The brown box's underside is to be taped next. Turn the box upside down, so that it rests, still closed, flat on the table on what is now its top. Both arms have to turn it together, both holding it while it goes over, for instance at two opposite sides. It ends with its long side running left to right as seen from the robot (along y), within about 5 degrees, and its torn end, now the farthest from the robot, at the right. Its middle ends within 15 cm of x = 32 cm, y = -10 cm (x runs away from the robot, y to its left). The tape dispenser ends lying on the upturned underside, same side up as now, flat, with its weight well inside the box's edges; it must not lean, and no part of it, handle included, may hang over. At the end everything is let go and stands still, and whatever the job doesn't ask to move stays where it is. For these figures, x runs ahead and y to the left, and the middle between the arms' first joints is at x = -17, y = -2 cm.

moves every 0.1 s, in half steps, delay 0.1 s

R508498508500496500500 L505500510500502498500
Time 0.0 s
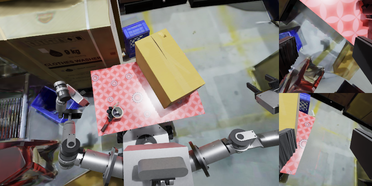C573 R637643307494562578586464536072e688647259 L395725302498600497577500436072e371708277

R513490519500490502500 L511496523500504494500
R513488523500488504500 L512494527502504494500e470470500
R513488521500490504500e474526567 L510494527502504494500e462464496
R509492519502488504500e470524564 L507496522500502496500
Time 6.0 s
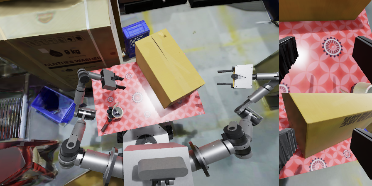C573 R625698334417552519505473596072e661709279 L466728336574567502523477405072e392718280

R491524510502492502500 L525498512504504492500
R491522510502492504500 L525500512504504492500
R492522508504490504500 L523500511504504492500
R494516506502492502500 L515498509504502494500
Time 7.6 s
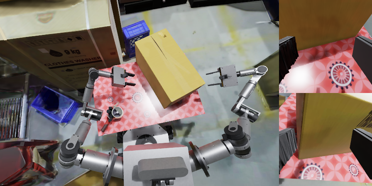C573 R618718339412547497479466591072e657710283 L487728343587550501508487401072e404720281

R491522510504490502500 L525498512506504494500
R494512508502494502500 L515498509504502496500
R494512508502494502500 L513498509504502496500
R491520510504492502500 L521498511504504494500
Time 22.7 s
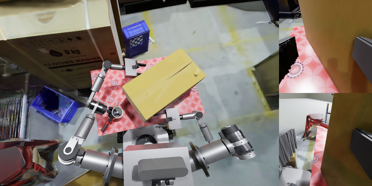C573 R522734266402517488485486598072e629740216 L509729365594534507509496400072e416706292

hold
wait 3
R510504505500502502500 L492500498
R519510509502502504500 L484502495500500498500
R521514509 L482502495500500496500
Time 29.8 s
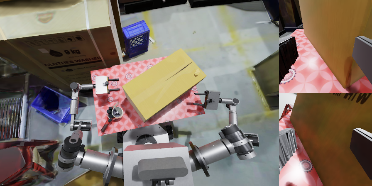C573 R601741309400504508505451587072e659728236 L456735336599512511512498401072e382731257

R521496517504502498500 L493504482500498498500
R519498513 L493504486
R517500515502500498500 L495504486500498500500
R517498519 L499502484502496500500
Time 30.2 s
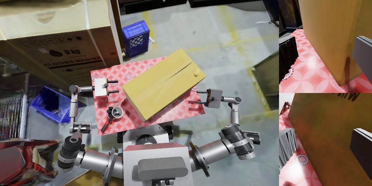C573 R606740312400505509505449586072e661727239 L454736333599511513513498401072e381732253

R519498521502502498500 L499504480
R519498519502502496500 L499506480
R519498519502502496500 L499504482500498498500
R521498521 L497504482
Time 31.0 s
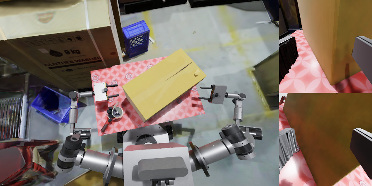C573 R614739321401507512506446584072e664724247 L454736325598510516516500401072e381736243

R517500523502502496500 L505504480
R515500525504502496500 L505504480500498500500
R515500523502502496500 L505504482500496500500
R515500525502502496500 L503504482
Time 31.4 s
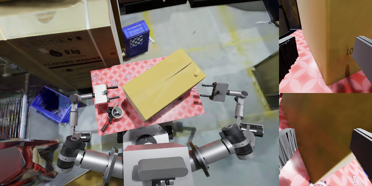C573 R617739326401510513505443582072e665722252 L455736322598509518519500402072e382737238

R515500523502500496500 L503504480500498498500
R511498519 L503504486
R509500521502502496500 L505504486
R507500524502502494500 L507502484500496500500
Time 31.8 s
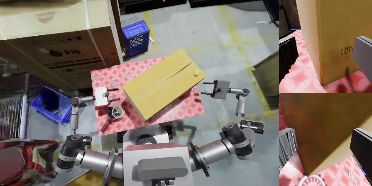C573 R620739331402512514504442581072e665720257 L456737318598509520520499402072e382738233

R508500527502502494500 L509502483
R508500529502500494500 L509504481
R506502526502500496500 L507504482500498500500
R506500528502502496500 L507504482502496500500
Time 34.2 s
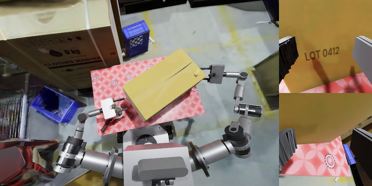C573 R616741363408534520492434575072e659709283 L469740300595509531531502405072e386737206

R483498521502500494500 L513504487500496500500e483488483
R483498521 L513506485
R483500517500500496500 L513506485502498502500
R485500517500500494500 L511504489
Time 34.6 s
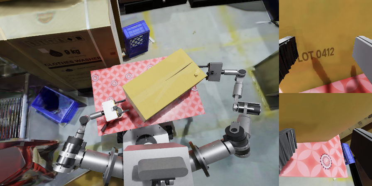C573 R612742368409537521490434574072e657708286 L472740297594509534534503406072e384736202

R487500513 L509502490500498500500e485490491
R487498513500500498500 L508504492e478488493
R489500511 L509506488500500502500
R491500510500500498500 L504502492
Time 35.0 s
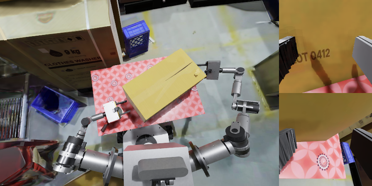C573 R610741371410539521488433574072e655708288 L474741295593508535535503406072e384735200

R492498508 L504502494500498500500
R492498506500500498500 L506504496
R492500508 L506504494500498502500e482490499
R494500506500500498500 L504502494e476488501
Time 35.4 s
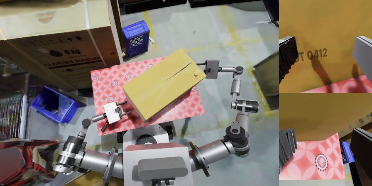C573 R608741373411540521487433574072e654707289 L476741294593509537537504407072e383734199

R494500506 L502504492
R494500504 L504502496502498500500
R494498504500500498500 L504502498
R496500504 L502502496e488494501
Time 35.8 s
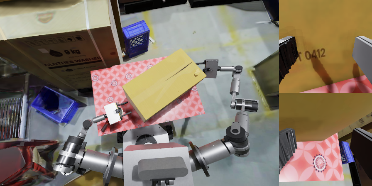C573 R607741374412542522487433573072e653707290 L476741293592509537537504407072e381733198

R496500504 L502502496e484492503
R496500504 L502504496
R496500502
R496500502 L502502498
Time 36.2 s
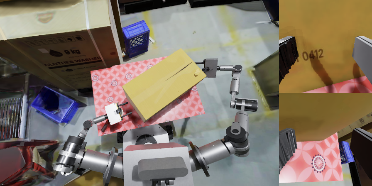C573 R606741375412542521486433573072e653707291 L477742293592509538537504407072e380732198

R496500504500500498500
R498500504 L502502498500498500500
R498502502 L502502498
R496500502 L502502496e486494503
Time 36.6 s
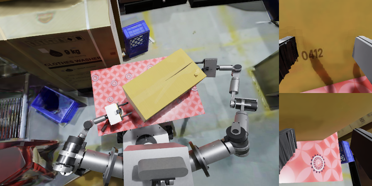C573 R605741375412542522486433573072e652707291 L477742292592509538538504408072e380732198

R496500502 Le484494503
L502502496
R498500502500500498500
R498500502
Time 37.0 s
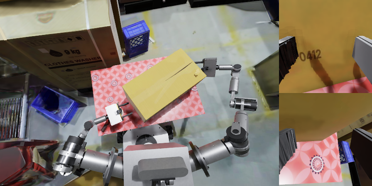C573 R604741376412543522486433573072e652707291 L478742292592509538538504408072e379732198

hold
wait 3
R490500493 L510502507500498500500
R479500487 L521502511
R485502487 L517500509
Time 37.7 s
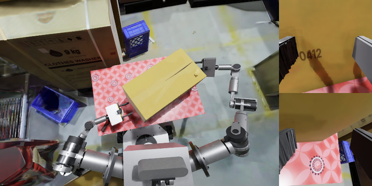C573 R602741375413544521485433573072e652708291 L479742292592509539539505408072e380732198

R487502487 L517500509
R479500485 L521500513
R485502487 L517500511
R499504482498500502500 L499500510500502502500
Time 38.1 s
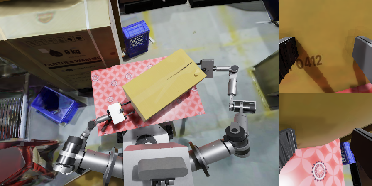C573 R599742373413544522485433573072e653712286 L483742295592509539539505408072e381734202

R505502476 L489500515500504504500e472496532
R508502474498500504500 L485500517500504504500e470496536
R506502472 L485498517498506506500
R506502472496500504500 L487498519498506506500
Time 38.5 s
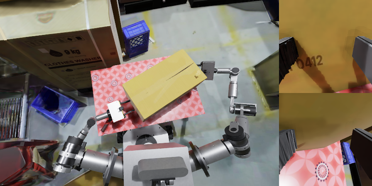C573 R600741369412542522486433573072e655714282 L482742297592512536536505407072e377734207

R506502470496500504500 L487498521500506504500
R506502470498500504500 L485498521500506504500
R506504470498500506500 L485500521500506506500
R505504476 L489500515500506504500
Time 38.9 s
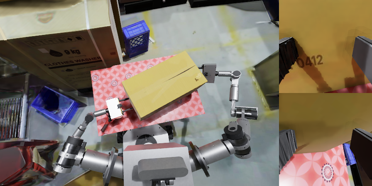C573 R601741363411540522488434574071e657716277 L478743301594516532531505405072e374733215

R503502476498498502500 L491498517498506504500
R502500472498498504500 L489498519498504504500
R502502470 L489496521500506504500e496498532
R502502472498500504500 L489498521500506504500
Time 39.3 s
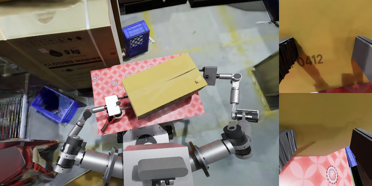C573 R602742358410538521489434574071e659718273 L476743305594519527527504404072e371732222

R504502472496500506500 L489498521498506504500
R503500476 L491498515498506504500
R501502476 L493496518500504504500
R500502472498498504500 L493498520500506504500
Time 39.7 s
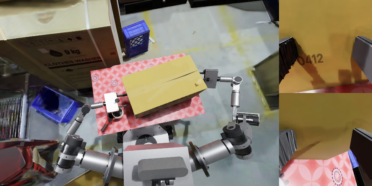C573 R603742352409536520491435575071e660719268 L474743309595523523523504403072e370731229

R500502470 L493498522500506504500
R500502472498500504500 L491498521500506504500
R500502470 L491498521498506506500
R499500476498500504500 L495498518498504504500
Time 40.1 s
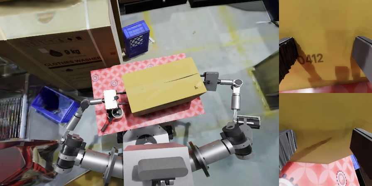C573 R603742346408534519492435576071e662721263 L472743313595526518518503402072e369730236

R497502478 L497496516500504502500
R495502476500498504500 L497498518500506504500
R497502476 L497498516500506504500
R497502480 L497496516
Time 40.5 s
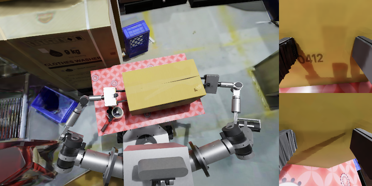C573 R602742342407531519493435576071e662722258 L470743317594529515515502401072e368728242

R497502482498500502500 L499498514500504502500
R497502482 L499498510
R497500484498500504500 L499496512500502502500
R497502486 L500498508498504502500
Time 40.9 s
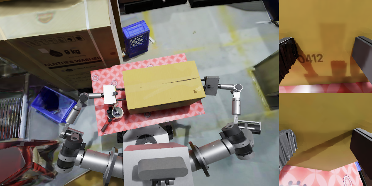C573 R602742338407530519494435576071e663723254 L470743319594531512512502401072e369727246

R497502486 L500498508
R499500490 L502498506
R498500492 L502498504500502502500
R498500492 L500498504
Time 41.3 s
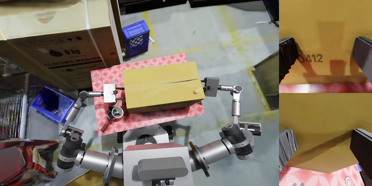C573 R602742336406529519495436576071e663724252 L469743321594532511511501401072e369726249

R497502490500498502500 L500498506
R497502490 L502498504500502502500
R498500492 L502500504
R498500494 L502498504
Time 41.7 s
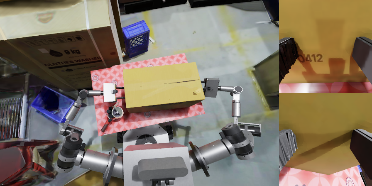C573 R602742334406529518495435576071e663724251 L469743322594534509510501400072e369725251

R498500494498500502500 L502498504500502500500
R498500494
R496500494 L502498502
R496500492 L500498502500502500500
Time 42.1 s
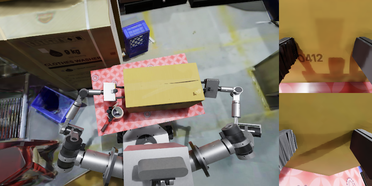C573 R601742333406528518495436576071e663724250 L469743323594534509509501400072e369725252

R498500492 L502498502
R498500494 L502500504500502500500
R498502494
R496500494500500502500 L502498502498502502500
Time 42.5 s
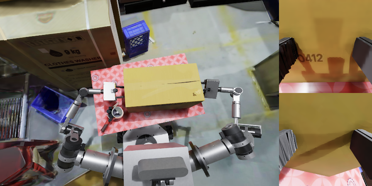C573 R601742332406528518495436576071e663724249 L469743324594534507508501400072e369725254

R496500494 L502498502
R498500494 L502498504
R498500494
R498500496
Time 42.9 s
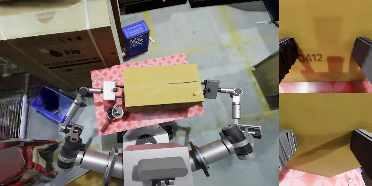C573 R601742331406528519496436576071e663724248 L469743324593535507507501400072e370724255

hold
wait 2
R498488498498498502500 L502486500
R496476498496498502500 L502474498496500500500
R496472500494500500500 L502472498
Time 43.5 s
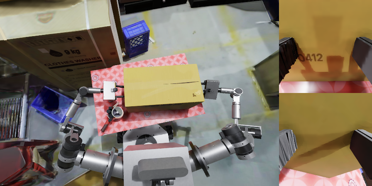C573 R601742331406528517496437577071e663724248 L468742324593536506507500400072e369723255

R498470500496500500500 L504470500496502498500
R498480500 L504478500
R498480500490500501500 L504478500492500500500
R498472498484500501500 L502472498484500499500
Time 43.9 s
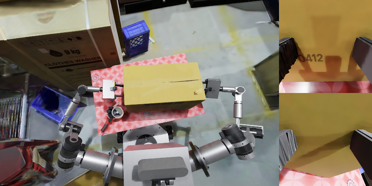C573 R601737331406529517495440580071e665723249 L468737324593536505506496400072e368722258

R498470500484498501500 L502468500482500497500
R498472500484498501500 L504470500484500497500
R498470500478500501500 L504470500476500497500
R498470500470500500500 L502470500468500496500
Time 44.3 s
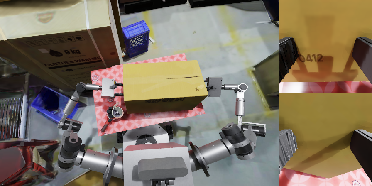C573 R601732331406531512495451587071e667720252 L468732324594535500506483402072e368719261

R498476500478498501500 L502476500478500497500
R498478502476498503500 L504480500476498495500
R498476500464498504500 L504476500464498492500
R496476502464498504500 L504476500462498492500
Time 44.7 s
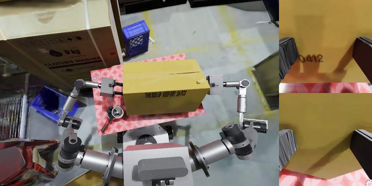C573 R601727330405532505495471596071e668717258 L468727324595531494507462408072e369717265

R496478502464498506500 L504478500464496492500
R496480502464500506500 L504480500462496492500
R496480504464500506500 L504482500462496492500e516510503
R496482502463500508500 L504484500463494490500e514512499
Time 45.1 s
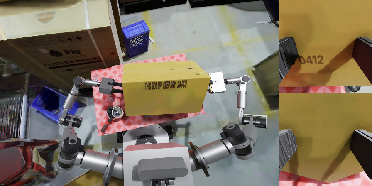C573 R601723330404529495495500600071e667715265 L469723324597523489506438422072e370716267

R496484502463500510500 L506484498463494490500
R496488502465502508500 L504488498464494492500
R496488502465502508500 L504490500464492492500
R496490500463502510500 L504492498464490492500
